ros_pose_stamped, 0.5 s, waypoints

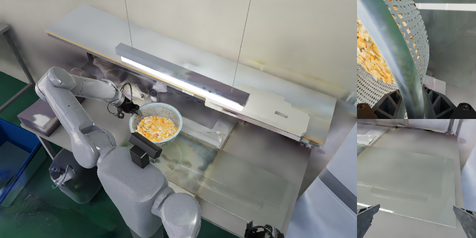R 256 -407 165, 76 28 -58, 36 -93 2, 82. L 389 381 135, 43 -43 -79, -8 86 -51, 16. Camera -257 -386 1325, 49 39 -78, 62 -78 0
right_pose: {position: {x: 0.2556, y: -0.4065, z: 0.1648}, orientation: {x: -0.873, y: -0.168, z: -0.452, w: 0.076}}
right_gripper: {position: 0.0822}
left_pose: {position: {x: 0.3892, y: 0.3810, z: 0.1353}, orientation: {x: -0.098, y: 0.942, z: -0.249, w: 0.205}}
left_gripper: {position: 0.0161}

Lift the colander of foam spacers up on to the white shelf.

left_pose: {position: {x: 0.2860, y: 0.4934, z: 0.2293}, orientation: {x: -0.274, y: 0.906, z: -0.193, w: 0.258}}
left_gripper: {position: 0.0000}
